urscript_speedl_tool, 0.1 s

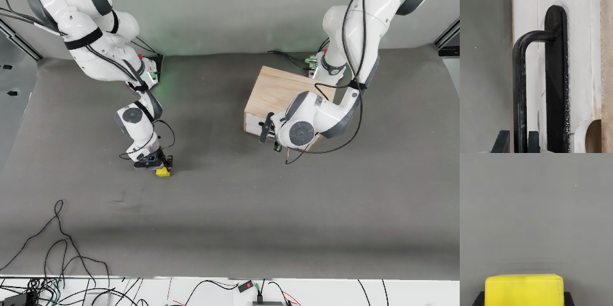R -362 995 284, 1 95 -31, -100 -1 -5, 52. L 182 886 401, 0 92 40, 33 -38 86, 13. Camera 1040, -4 94 34, 100 4 0

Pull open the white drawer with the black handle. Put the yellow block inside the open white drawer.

speedl(in_tool([0.028, -0.045, -0.101, 0.01, 0.01, 0.03]), a=5) # right
rq_move(219) # right
speedl(in_tool([0.003, -0.076, -0.032, 0.00, 0.00, 0.00]), a=5) # left
rq_move(255) # left
